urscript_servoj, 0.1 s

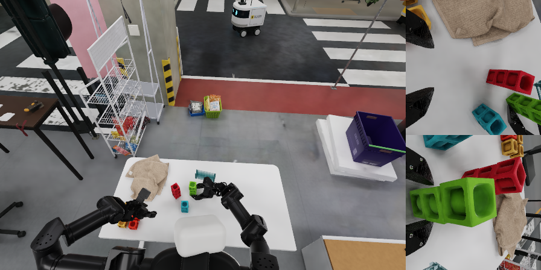R joints -47 -9 53 -46 -13 6 49, 545 80 18, 15 80 -58, 98 -19 0, 57. L joints -19 93 -39 -128 88 40 12, 369 314 110, 41 -24 -88, -51 -86 0, 65. Camera -74 -26 1335, 66 4 -75, 8 -100 1
servoj([-0.8121, -0.1629, 0.9319, -0.8061, -0.2300, 0.0970, 0.8502]) # right
rq_move(96) # right
servoj([-0.3261, 1.6260, -0.6787, -2.2378, 1.5399, 0.6925, 0.2124]) # left
rq_move(73) # left

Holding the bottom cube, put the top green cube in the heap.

servoj([-0.8215, -0.1808, 0.9620, -0.8214, -0.2512, 0.1019, 0.8456]) # right
rq_move(132) # right
servoj([-0.4747, 1.3668, -0.5787, -2.1678, 1.2518, 1.0198, -0.0735]) # left
rq_move(72) # left
